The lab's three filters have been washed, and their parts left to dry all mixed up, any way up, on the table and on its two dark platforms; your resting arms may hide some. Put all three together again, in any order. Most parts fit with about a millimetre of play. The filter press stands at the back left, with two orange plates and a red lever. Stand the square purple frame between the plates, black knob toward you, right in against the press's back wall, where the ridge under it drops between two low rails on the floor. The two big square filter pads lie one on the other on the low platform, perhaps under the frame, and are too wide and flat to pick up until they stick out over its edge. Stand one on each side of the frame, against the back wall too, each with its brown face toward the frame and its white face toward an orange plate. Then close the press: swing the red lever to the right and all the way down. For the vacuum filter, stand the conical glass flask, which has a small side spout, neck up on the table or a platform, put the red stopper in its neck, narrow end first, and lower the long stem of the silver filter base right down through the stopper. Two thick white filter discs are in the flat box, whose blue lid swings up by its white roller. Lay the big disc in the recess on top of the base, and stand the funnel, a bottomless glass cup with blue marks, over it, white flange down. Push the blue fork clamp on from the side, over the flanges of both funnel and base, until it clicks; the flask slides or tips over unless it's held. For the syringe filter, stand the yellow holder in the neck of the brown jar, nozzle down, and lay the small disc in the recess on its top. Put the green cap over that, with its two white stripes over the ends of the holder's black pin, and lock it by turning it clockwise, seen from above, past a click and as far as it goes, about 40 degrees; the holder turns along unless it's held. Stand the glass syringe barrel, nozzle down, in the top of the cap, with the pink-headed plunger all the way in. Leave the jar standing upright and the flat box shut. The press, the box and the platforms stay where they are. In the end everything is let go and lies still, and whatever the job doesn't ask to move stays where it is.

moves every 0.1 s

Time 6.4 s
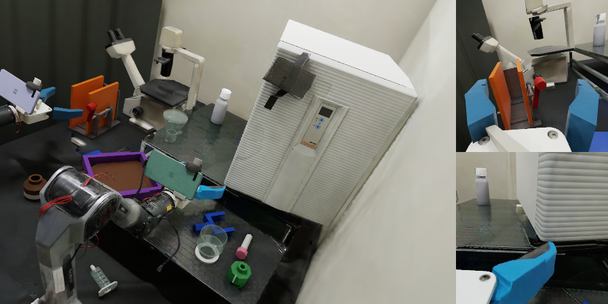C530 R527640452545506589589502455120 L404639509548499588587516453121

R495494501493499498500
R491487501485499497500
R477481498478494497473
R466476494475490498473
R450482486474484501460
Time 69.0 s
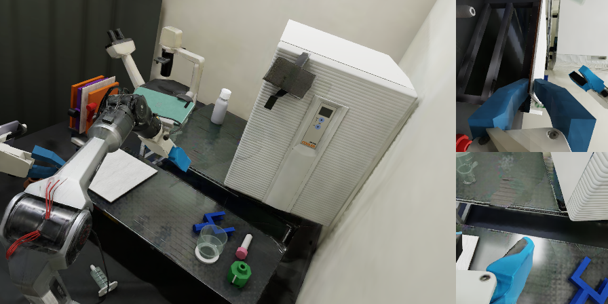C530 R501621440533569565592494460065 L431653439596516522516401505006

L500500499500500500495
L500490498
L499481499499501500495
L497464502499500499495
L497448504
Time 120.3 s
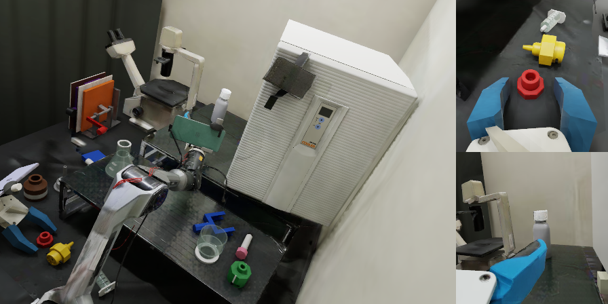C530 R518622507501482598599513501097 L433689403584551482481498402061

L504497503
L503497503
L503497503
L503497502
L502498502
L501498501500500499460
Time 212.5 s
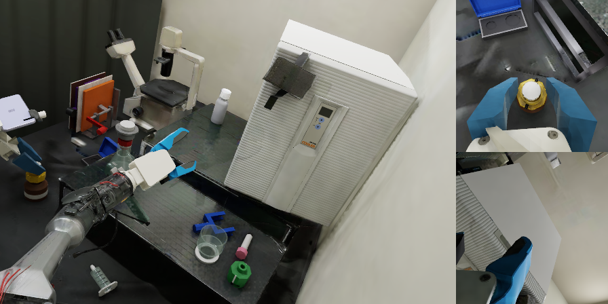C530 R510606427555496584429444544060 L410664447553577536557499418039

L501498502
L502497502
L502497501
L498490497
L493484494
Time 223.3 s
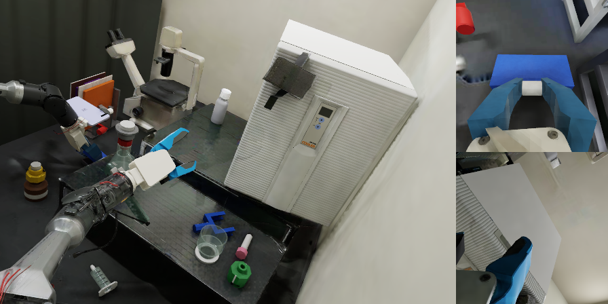C530 R510606427555496584429444544060 L436675489534583544580499440024

L493512492497501502490
L494512492497501502490
L495508494
L495508495
L495509495498501502490
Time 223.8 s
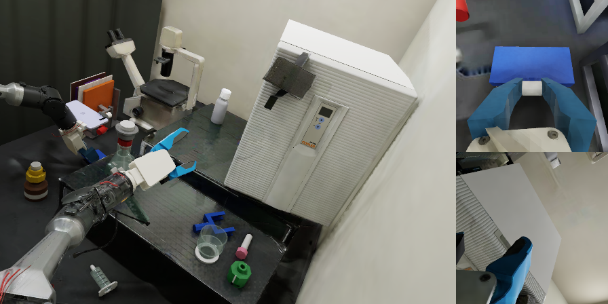C530 R510606427555496584429444544060 L435679488533585542580499440024

L495510495
L496507496
L496510495498501502490
L495512495498501502490
L496510496
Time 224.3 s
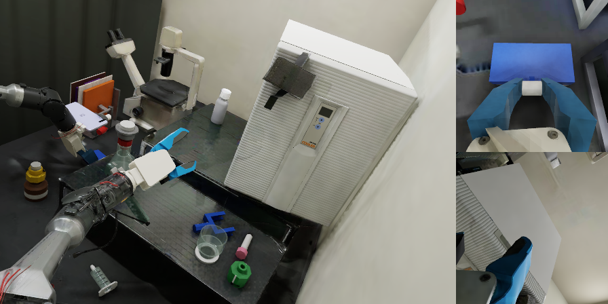C530 R510606427555496584429444544060 L434680487532585541580499440024

L496509496
L497506497
L497506497
L497505497
L497505497
L498504498
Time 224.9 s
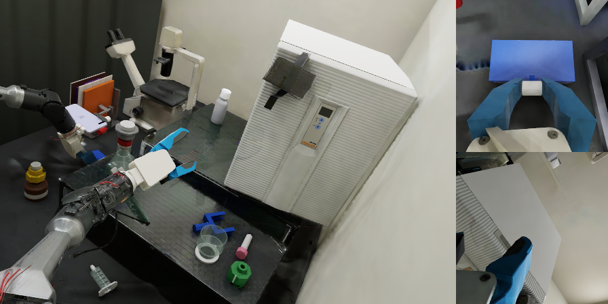C530 R510606427555496584429444544060 L434682486531586540580499440024

L498503498
L498502499
hold
hold
hold
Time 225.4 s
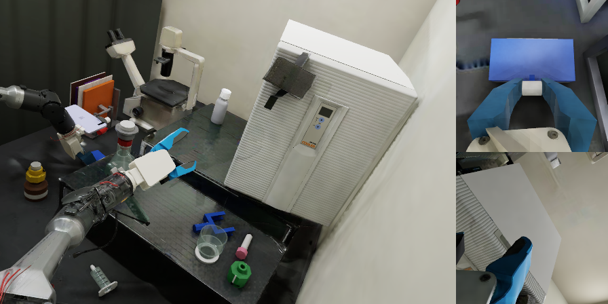C530 R510606427555496584429444544060 L434682486531586540580499439024

hold
L499499500499500500520
L499499500499500500520
L499499500499499500515
L502498502500497498500
L503497503500497497500
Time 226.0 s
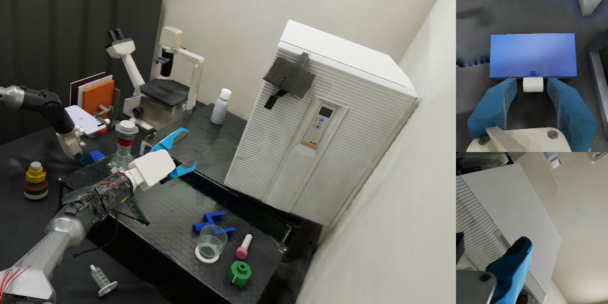C530 R510606427555496584429444544060 L432683485530587539579500438042

L503497503500498498500
L503497503
R491499501502498501500 L500489499
R483497501503495503500 L497481494
R468495499505491506500 L502465494502500497500
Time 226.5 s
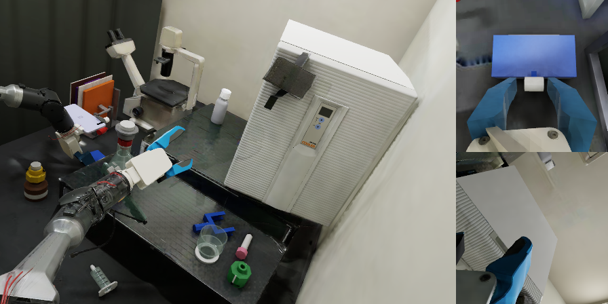C530 R506605427551495586428443540060 L432681485530587539579500439042

R457493497507488510500 L509450495504501495500
R450495493508486517500 L525438503507503491500
R450497490509485523500 L536433508510504489500
R467497488511490532500 L542431510511505488500
R482495489512495539500 L543432509511506488500
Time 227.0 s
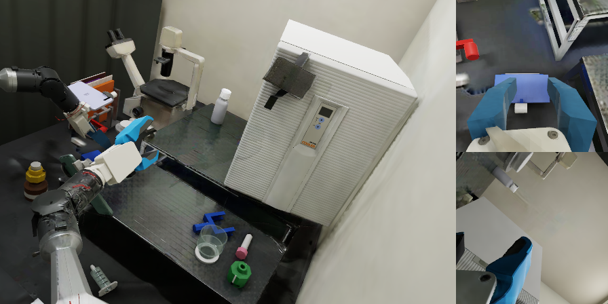C530 R485603425534496594443420517060 L444655489543576548578495437042

R507489491516503544500 L542435506511506489500
R523484493518509546500 L542438503510506489500
R536481494522513545500 L541438498510507489500
R542481495523515544500 L540437495511508489500
R547483495526515541500 L540436490511509488512
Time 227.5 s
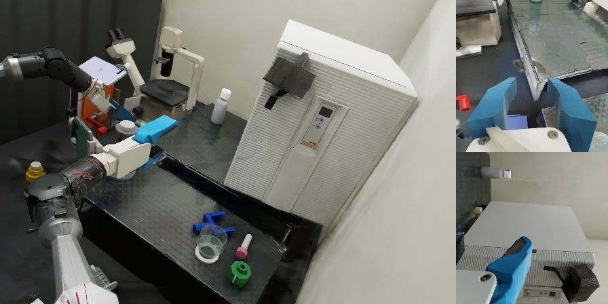C530 R496596422549497587504400495060 L461627491560558555571492430045

R550481494528515539500 L540435486511509488512
R553481491531515537500 L542437479512511489513
R552481491533514535500 L543440473512512489508
R552482488535512533500 L546449464513514490511
R553482485536511531500 L550456458513516491508
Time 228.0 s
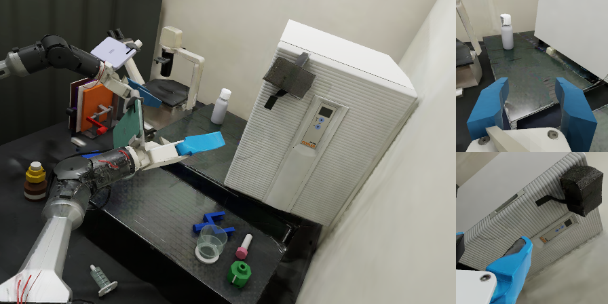C530 R521589415572494569544427448060 L478602483576538552559494419066

R547484484533509526500 L558468455514516491510
R540486485530507521500 L564477454515515491507
R529489489523505515500 L567493457515512490514
R521491492518503511500 L569505461514510489511
R511493498511501506500 L565516461513509488510
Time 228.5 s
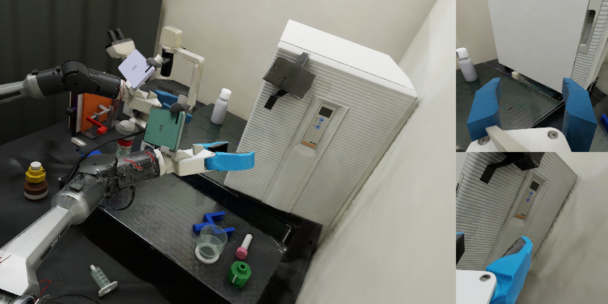C530 R537585407582493556550463422060 L504599465589519542542502409086

R503495503506499503500 L561524460512510488506
R499497506503498501500 L554528451509512489500
R499497506 L547527444508515490500
R499497505 L538527437506517491500
R499497505 L531526433505519491500
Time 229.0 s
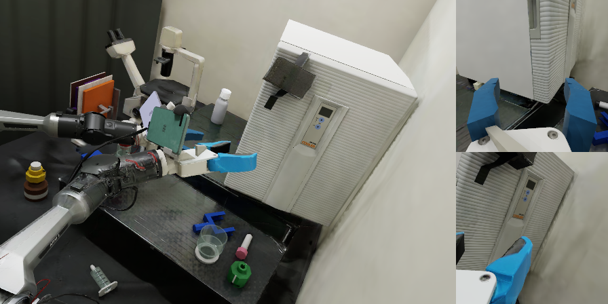C530 R538585407582492557551467421060 L524614446596505527526506404090

R499497504 L524528429503520493500
R499498503 L519530427502521494500
L513533425500522496500
L508534423499522497500
L502535423497523499500
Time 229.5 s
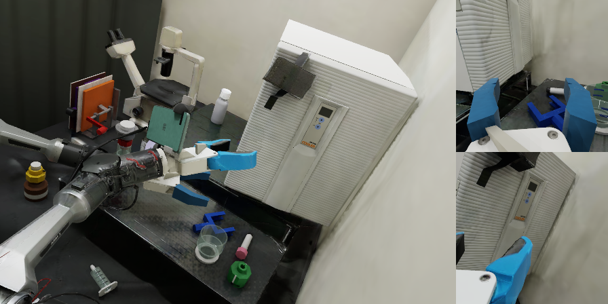C530 R538585408582492557552467421060 L530629419600499500500505400090

L498535423497523500500
L495532428496521501500
L494529434496519501500
L504518452497513501500
L515508467499508500500
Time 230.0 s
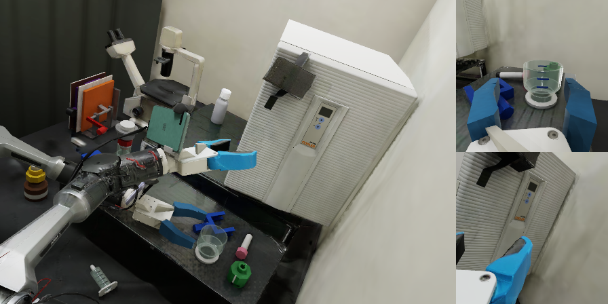C530 R538584408582492557552467421060 L530641395597501476476499403090

L514501482500504499500
L507496490
L502497495
L501497496
L501497496
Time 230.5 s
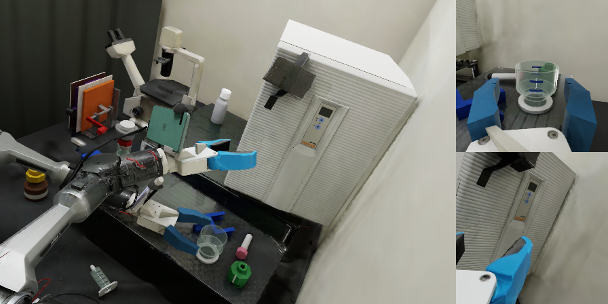C530 R538584408582492557552467421060 L533641393597500474474498403090

L501498496
L501499496
L500500497
hold
hold
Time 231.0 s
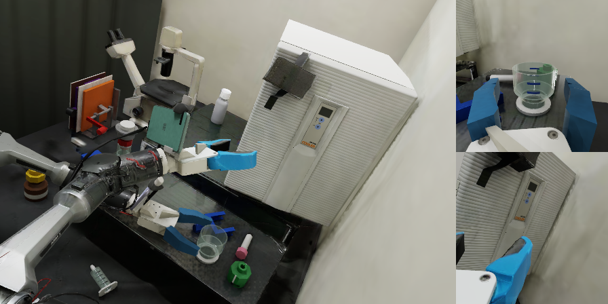C530 R538584408582492557552467421060 L533641392596500474474499404090

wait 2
L507500498
L514499495
L516499495
L514500494
L511501496
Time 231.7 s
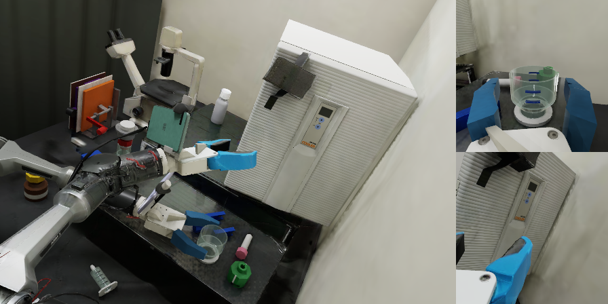C530 R538584408582492557552467421060 L538641390596499474474500404090

L508501498
L505501499
L502500500
hold
hold
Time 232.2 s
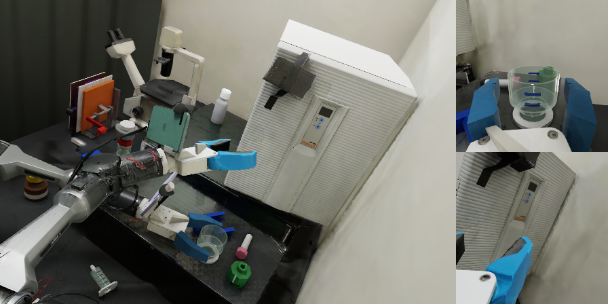C530 R538584408582492557552467421060 L539641390596500474474500404090

hold
hold
hold
L500499500500501500460
L500499500500500500460
L500500500500500500460
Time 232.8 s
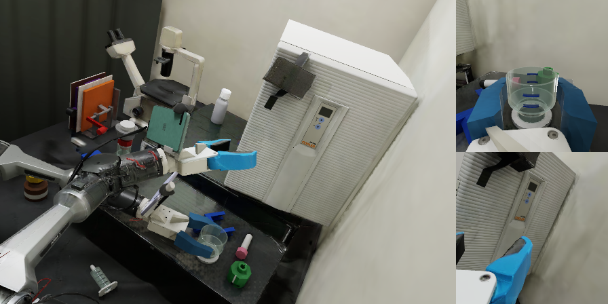C530 R538584408582492557552467421060 L539641389596500473473499404063

L500501501500500500460
L500500501500500500460
L500500501500500500460
L502500511
L504500520
